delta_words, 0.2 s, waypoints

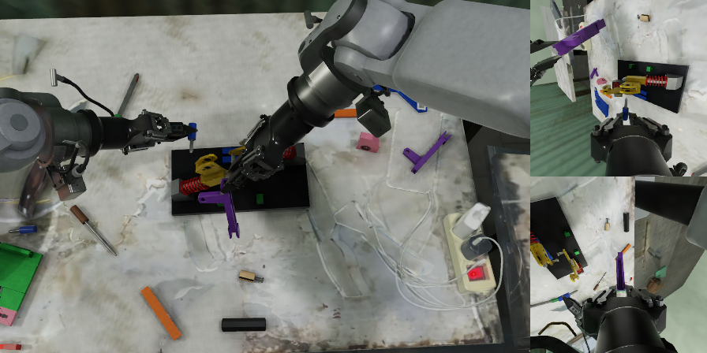R -55 745 270, -62 71 -34, -5 -47 -88, 18. L -126 838 397, 72 62 31, -64 77 -5, 12. Camera 996, 0 94 35, 100 0 0

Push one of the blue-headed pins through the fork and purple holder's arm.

R left 26 up 2 away 48 tipaway 14 ccw 4 tipright 5 close 18 L left 1 away 1 tipaway 0 close 12
